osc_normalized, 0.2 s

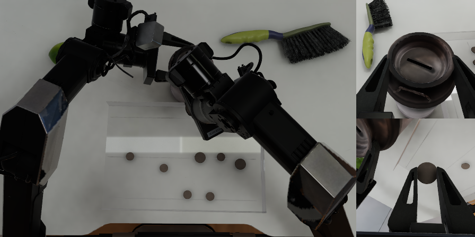R 307 -16 153, 22 27 -94, -85 -43 -32, 23. L 406 -7 152, -10 -96 -26, -99 10 0, 67. Camera 103 1 876, 25 1 -97, 0 -100 -1

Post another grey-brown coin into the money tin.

[0.065, -0.056, 0.060, 0.144, 0.083, -0.163, 0.74, 0.000, 0.000, 0.000, 0.000, 0.000, 0.000, -0.25]
